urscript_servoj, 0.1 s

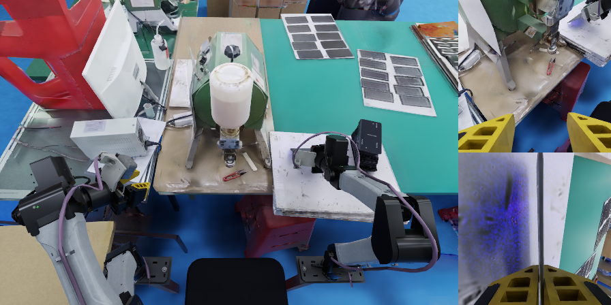R joints 1 84 40 3 0 -90, 391 -303 102, 76 1 -65, 65 2 76, 2. L joints 31 48 68 -88 57 64, 169 250 306, 61 -62 -50, -71 -71 1, 43. Camera -115 40 868, 55 -3 -84, -1 -100 2
servoj([0.0221, 1.4585, 0.6988, 0.0504, 0.0069, -1.5729]) # right
rq_move(251) # right
servoj([0.5402, 0.8366, 1.1944, -1.5424, 0.9987, 1.1097]) # left
rq_move(139) # left

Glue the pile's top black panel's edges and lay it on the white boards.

servoj([0.0258, 1.4603, 0.6989, 0.0433, 0.0101, -1.5760]) # right
rq_move(255) # right
rq_move(141) # left
